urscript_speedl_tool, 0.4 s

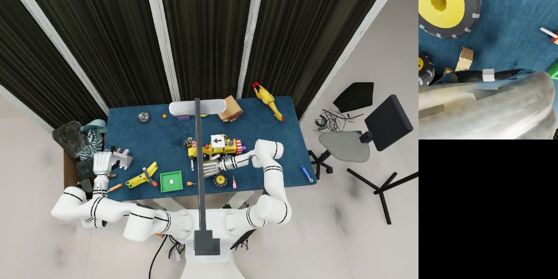R -19 1298 483, -17 94 31, -91 -3 -41, 15, tips -5 93 116, -20 109 146, -18 82 83, -33 77 73, -53 77 67. L -457 1114 477, 30 74 60, -18 -58 80, 43, tips -4 87 142, 13 125 161, 19 77 104, 39 77 99, 54 76 80. Camera 1356, 0 89 45, 100 0 0

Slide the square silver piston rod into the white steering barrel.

speedl(in_tool([-0.002, -0.010, -0.001, 0.00, 0.00, 0.00]), a=5) # right
rq_move(255) # right
set_thumb([0.000, 0.000, 0.000]) # right
set_index([0.000, 0.000, 0.000]) # right
set_middle([0.000, 0.000, 0.000]) # right
set_ring([0.000, 0.000, 0.000]) # right
set_little([0.000, 0.000, 0.000]) # right
speedl(in_tool([0.000, 0.000, 0.000, 0.00, 0.00, 0.00]), a=5) # left
rq_move(128) # left
set_thumb([0.000, 0.000, 0.000]) # left
set_index([0.000, 0.000, 0.000]) # left
set_middle([0.000, 0.000, 0.000]) # left
set_ring([0.000, 0.000, 0.000]) # left
set_little([0.000, 0.000, 0.000]) # left
